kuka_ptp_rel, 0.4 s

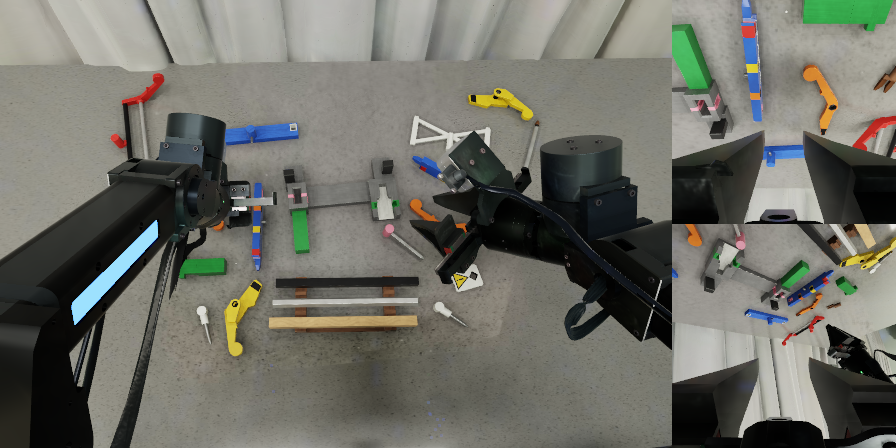R joints 11 85 50 -13 -28 -16, 358 -97 247, 48 59 -65, -67 73 17, 45. L joints -11 117 74 -26 -3 -8, 440 175 134, 36 0 -93, 4 100 1, 28. Camera 148 36 761, 37 -4 -93, -9 -100 0

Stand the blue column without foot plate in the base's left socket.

R: PTP_REL {A1 1.77, A2 11.43, A3 13.42, A4 -11.40, A5 -3.33, A6 -4.78}
R: GRIP(44.0)
L: PTP_REL {A1 -0.03, A2 15.13, A3 21.53, A4 -16.20, A5 1.92, A6 0.09}
L: GRIP(27.3)
